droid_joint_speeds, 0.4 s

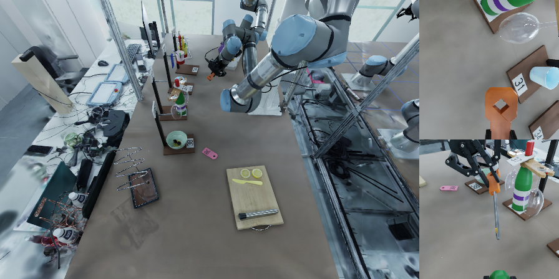R joints 12 -100 132 -32 78 21, 288 -184 271, 40 65 -64, 86 -52 1, 24. L joints -26 -155 -101 93 94 47, 401 16 274, 33 -40 -85, 74 -44 50, 22. Camera 403 1107 996, 1 -59 -80, -100 -4 2

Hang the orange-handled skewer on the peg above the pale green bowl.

[0.04, 0.09, -0.03, -0.06, 0.04, 0.00, 0.99, 0.00, 0.00, 0.00, 0.00, 0.00, 0.00, 1.00]
